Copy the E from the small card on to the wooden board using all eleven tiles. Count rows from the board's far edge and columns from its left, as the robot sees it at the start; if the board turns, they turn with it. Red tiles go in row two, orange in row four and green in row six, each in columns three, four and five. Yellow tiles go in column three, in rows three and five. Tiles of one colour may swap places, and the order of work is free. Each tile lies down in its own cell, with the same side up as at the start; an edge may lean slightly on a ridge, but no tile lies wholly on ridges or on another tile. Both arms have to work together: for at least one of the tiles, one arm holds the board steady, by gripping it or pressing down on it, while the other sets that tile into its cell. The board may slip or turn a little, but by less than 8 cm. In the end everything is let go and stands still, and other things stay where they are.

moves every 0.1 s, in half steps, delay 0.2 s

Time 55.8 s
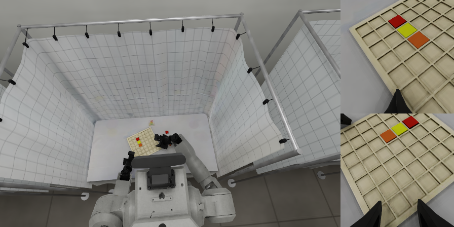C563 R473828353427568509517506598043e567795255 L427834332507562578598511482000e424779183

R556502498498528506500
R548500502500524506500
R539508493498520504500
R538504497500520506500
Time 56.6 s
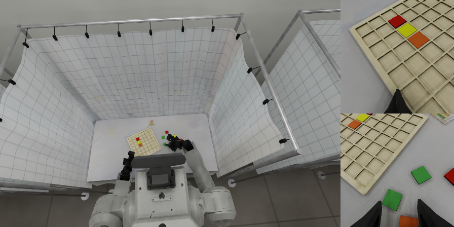C563 R493829354430564531546508588043e566794235 L427834332507562578598511482000e424779183

R522506504502514502500
R516506499500512502500
R514504501500510504500
R512500503502506502500
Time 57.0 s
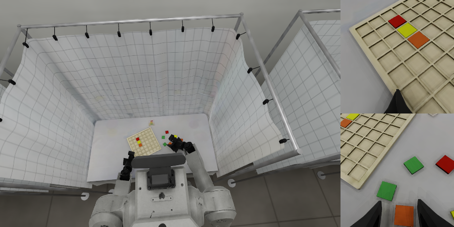C563 R496830354432563537553509584043e564794230 L427834332507562578598511482000e424779183

R514502503502506502500
R516504503502508502500
R514504503500508500500
R506502500
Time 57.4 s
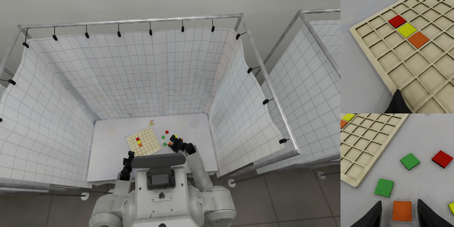C563 R498831354432562540557510581043e563794228 L427834332507562578598511482000e424779183

hold
R504496504
R502498504
hold
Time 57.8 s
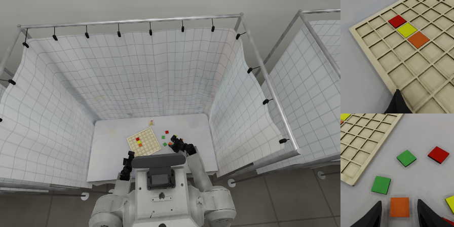C563 R499832354433562541559510580043e562793226 L427834332507562578598511482000e424779183

hold
R500508500502500500495 L500502498
R498516498502500500495
R496518496
R496518494
R496516494
R494516496
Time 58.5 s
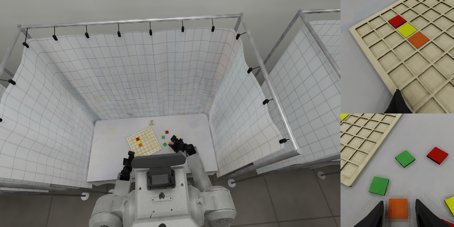C563 R499833354433561543559509580038e561793226 L427834332507562578598511482000e424779183

R494516496
R496514498
R498510498
R498506498498500500478
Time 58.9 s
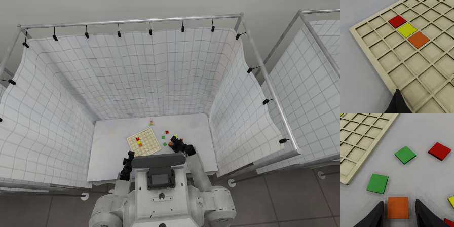C563 R499835354433561543560509580038e561793226 L427834332507562578598511482000e424779183

R498506498498502500478
R498506498498500500489
R498506498500500500494
R500504498500500500494
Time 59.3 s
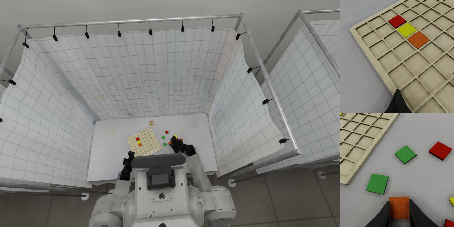C563 R498835354433561543560509579022e560794226 L427834332507562578598511482000e424779183

R500504498500500500494
R500504498498500500504
R500504498
R500504498
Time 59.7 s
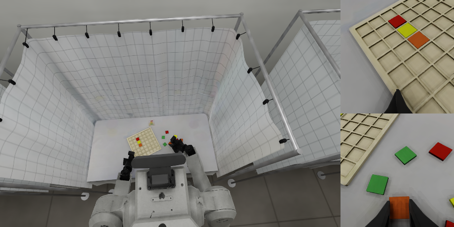C563 R498835354433561543560509579022e560794226 L427834332507562578598511482000e424779183

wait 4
R500486500
R500470500
R494452502502494500500
R484440503504486500500
R461446509506474500500
R454458518508468499500
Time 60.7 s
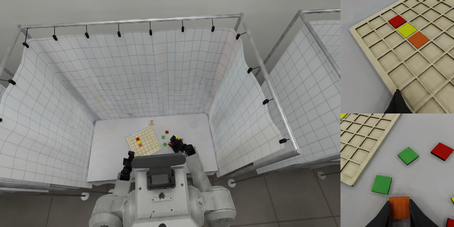C563 R497833353433562540559512580022e561794227 L427834332507562578598511482000e424779183

R448468526510464497500
R444480524510462497500
R442484522508462497500
R442484522506464496500
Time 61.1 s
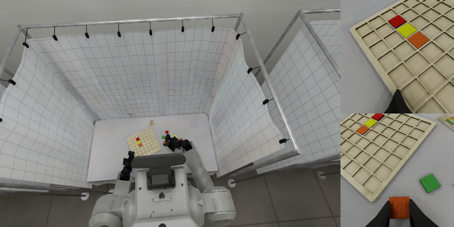C563 R487828353426563525539510591022e565795238 L427834332507562578598511482000e424779183

R442482524508464497500
R442480525508464495500
R442480524508464495500
R440480525508462495500
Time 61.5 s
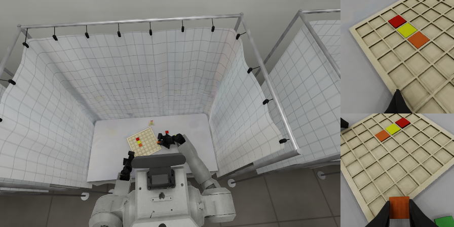C563 R474828354424565506515508599022e567795255 L427834332507562578598511482000e424779183

R440480525510462495500
R438480525510464495500
R438480523510464495500
R434482519511462493500
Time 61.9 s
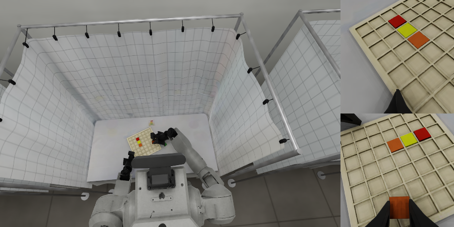C563 R464829356429570489489505599022e564793273 L427834332507562578598511482000e424779183

R444486518511466493500
R454488518510468495500
R471496516508476499500
R479504510506484498500
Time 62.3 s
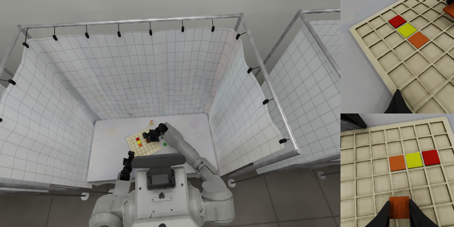C563 R452829357438575476465502594022e556789287 L427834332507562578598511482000e424779183

R484506501504494500500
R485504493
R487500491
R489504491
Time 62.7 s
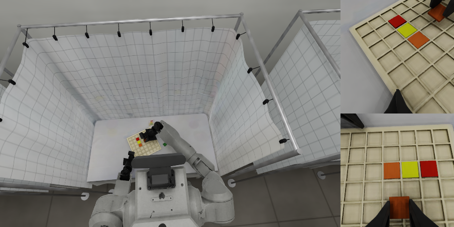C563 R448831358442577472458500591022e552788293 L427834332507562578598511482000e424779183

R489504491
R490498495
R487496493
R487498493
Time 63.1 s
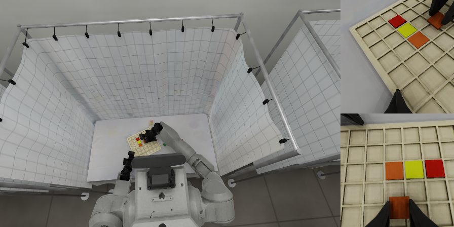C563 R448833357442577472458501591022e552788292 L427834332507562578598511482000e424779183

R488496495
R492494495
R494492500
R496492500
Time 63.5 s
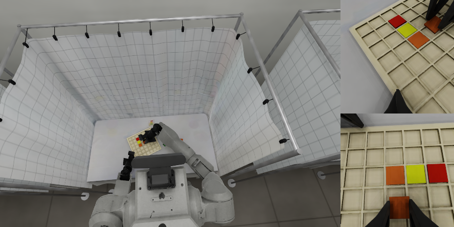C563 R446834356442577472458501591022e551788291 L427834332507562578598511482000e424779183

R496494500
R498496500
hold
R502500496
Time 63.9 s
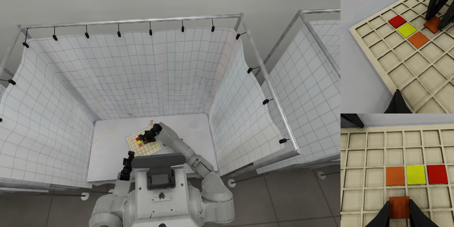C563 R446834356442577472457500590022e551788291 L427834332507562578598511482000e424779183

R505504490500498500500
R505504488
R503504488
R497500492
R491500491
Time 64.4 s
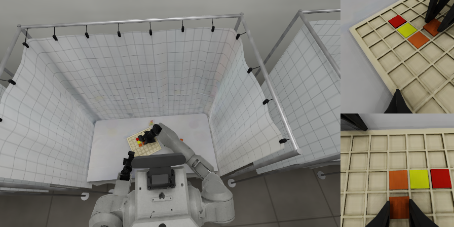C563 R445834354442576472456500590022e551789290 L427834332507562578598511482000e424779183

R492500493
R492502493
R492502495
R494502496
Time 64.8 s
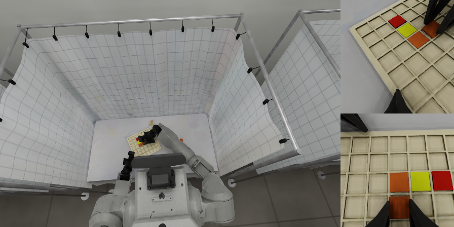C563 R445834354442576473457499590022e551789290 L427834332507562578598511482000e424779183

R494500496
hold
hold
R500498498498500500514
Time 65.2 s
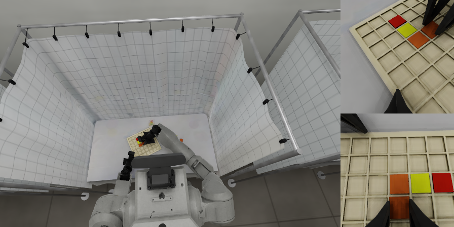C563 R444834353442577473457499590022e551789290 L427834332507562578598511482000e424779183

R500496500500500500510
R500488500500500500506
R500482500
R516474505498506502500
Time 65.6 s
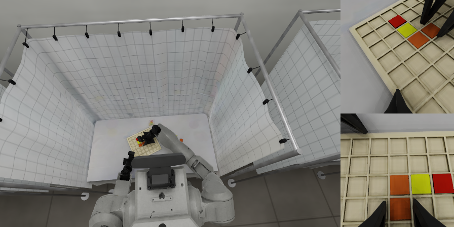C563 R444834353442577473457499590032e551789290 L427834332507562578598511482000e424779183

R531468512498512502500
R555478516496520504511
R578494522496524504511
R581506518494524502507
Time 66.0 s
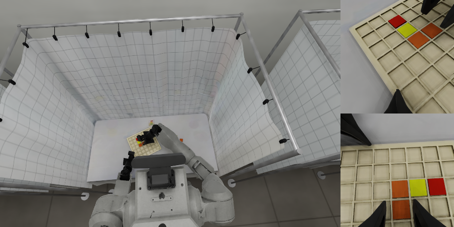C563 R445828353439575474461500592034e553789288 L427834332507562578598511482000e424779183

R577510514494524502500
R575504516496524504500
R577502518498524504500
R551504510498514502500
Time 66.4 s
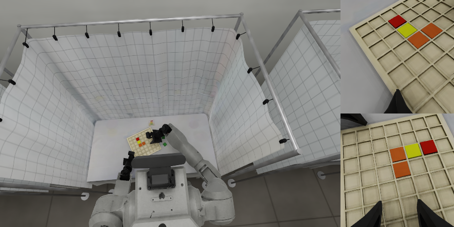C563 R460828357434573482477503597042e562791281 L427834332507562578598511482000e424779183

R554504508498514502500
R565500517498520504500
R578502522496526506500
R557508511496516502500
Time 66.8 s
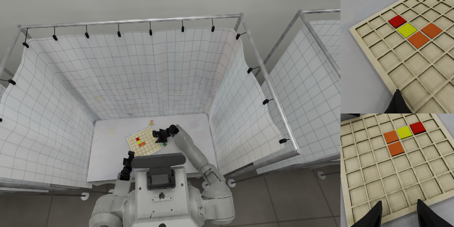C563 R470827360429570489489504599042e568792275 L427834332507562578598511482000e424779183

R554508508498516502500
R561502513498520504500
R575500518498524506500
R550504508498514502500
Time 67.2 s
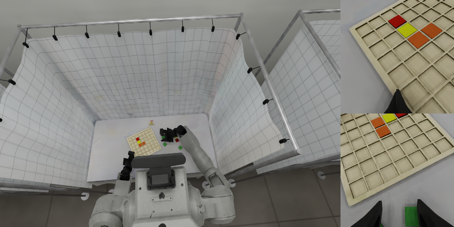C563 R482827363427568498502506600042e573792269 L427834332507562578598511482000e424779183

R552508508498516502500
R557506515498520504500
R565506517500522506500
R546508508498514504500
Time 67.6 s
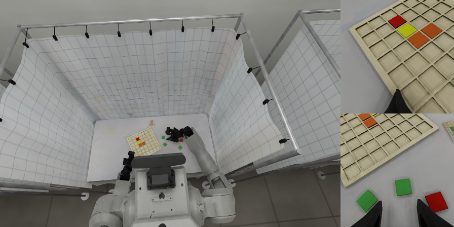C563 R493828366425566507515507599042e576792263 L427834332507562578598511482000e424779183

R534510503498514504500
R531508509500514504500
R531506510500514502500
R526508506500510502500
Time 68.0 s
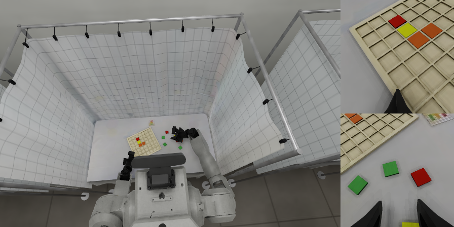C563 R502829368424564515526509596042e577792258 L427834332507562578598511482000e424779183

R518504503500508502500
R516504503500508502500
R518504505500508502500
R516504505500508502500
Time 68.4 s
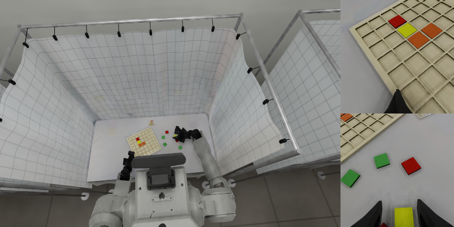C563 R507831369425563520533509594042e577792254 L427834332507562578598511482000e424779183

R516506505500506502500
R512504505
R508500505
R506498504
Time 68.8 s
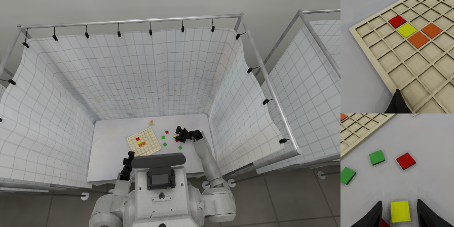C563 R509831370425562523536510593042e577793253 L427834332507562578598511482000e424779183

R506498504
R506498504
R504498504
hold
hold
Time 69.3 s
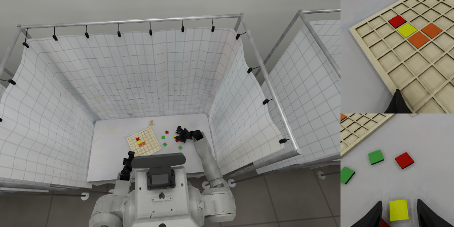C563 R509831370425561523537510593042e577793253 L427834332507562578598511482000e424779183

R498508498
R496516496
R494518496
R492514493
R494514496
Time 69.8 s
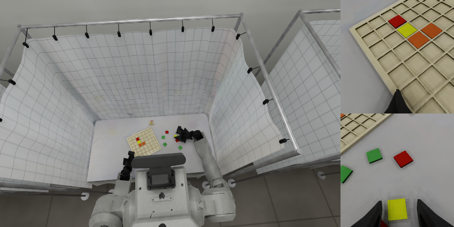C563 R509832371425561524537509592042e576793252 L427834332507562578598511482000e424779183

R494516496
R494514496
R494510498
R496508500
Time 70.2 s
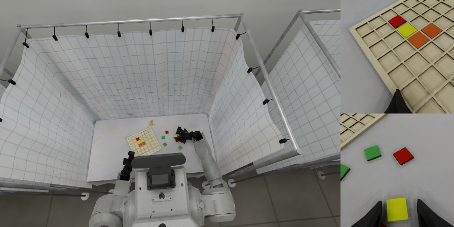C563 R509835370425561524537510592042e576793252 L427834332507562578598511482000e424779183

R498506500500500500474
R498506500500502500474
R496504498498500500485
R496504496498500498494
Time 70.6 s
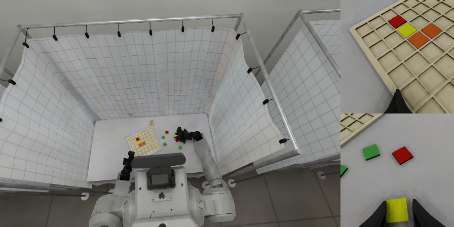C563 R509836371424561525538509592026e575793252 L427834332507562578598511482000e424779183

R500504498500500498494
R500504498500500498494
R498504498500500500504
R498504498
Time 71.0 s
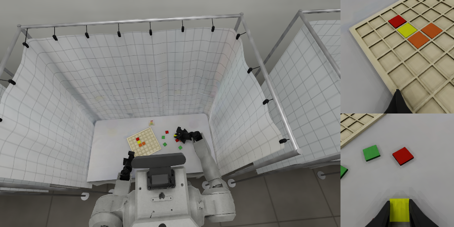C563 R509836371424561525538509592022e575793252 L427834332507562578598511482000e424779183

R500504498
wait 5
R500486498
R500468498
R486452495500494498500
R472440496504486500500
R450448492506478500500
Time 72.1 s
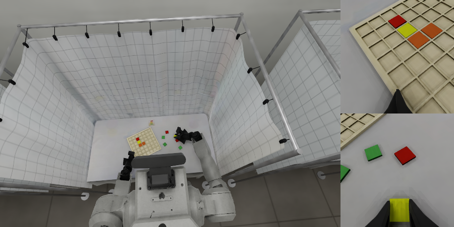C563 R508835369425562524538511592022e575793252 L427834332507562578598511482000e424779183

R438460493506474498500
R439470491506474498500
R438476493506476500500
R437482491506476498500
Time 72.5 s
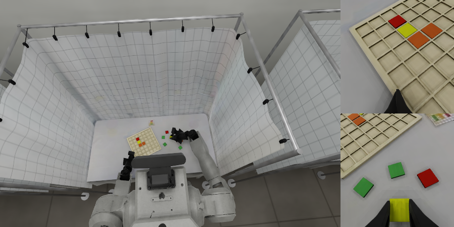C563 R498829365423563513524510597022e576793256 L427834332507562578598511482000e424779183

R429482488506476498500
R429482488506474498500
R427482490506474498500
R427482490506474496500
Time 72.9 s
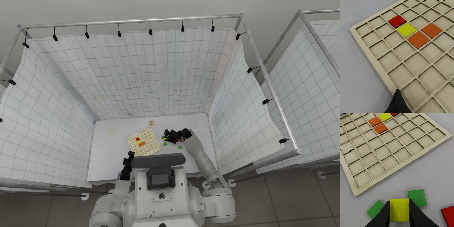C563 R485828360423564501508507599022e574793262 L427834332507562578598511482000e424779183

R454480500504486498500
R456480501506486498500
R444484494506480496500
R427486484506472496500
